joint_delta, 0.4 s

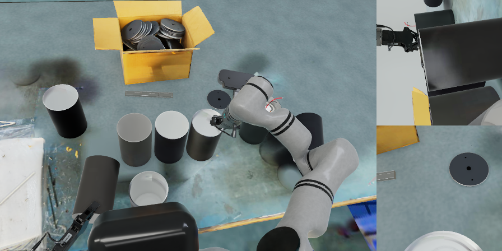R joints 48 72 -100 -96 -121 -102 236, 426 -293 154, 36 -10 -93, -28 -96 -1, 6. L joints 50 -110 113 105 53 52 44, 240 101 124, 77 -63 -9, 3 17 -98, 7. Camera -19 -9 889, 52 -20 -83, -19 -97 12

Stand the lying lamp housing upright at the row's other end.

R499501500500499500500494 L510515503539502487479493
